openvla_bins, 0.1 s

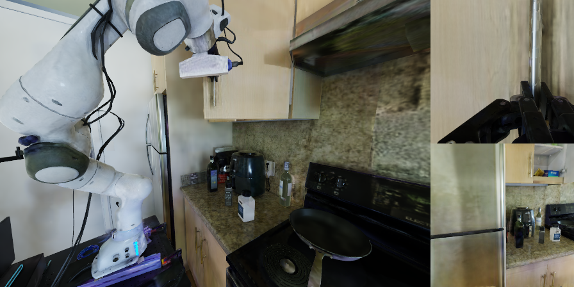R -4 -258 539, 20 18 96, -98 -1 20, 13. Camera 563, -1 -99 -14

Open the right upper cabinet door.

128 128 128 128 128 128 0
